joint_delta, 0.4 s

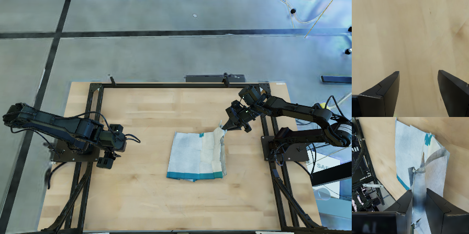R joints -41 66 29 -23 -48 54, 62 -200 122, -33 74 -58, -4 -62 -78, 12. L joints -11 52 38 -57 -1 -1, -38 279 113, -6 -31 -95, -98 18 0, 39. Camera -298 38 1049, 41 -1 -91, -1 -100 1

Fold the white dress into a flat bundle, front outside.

R471493454526489459488 L500500500500500500499
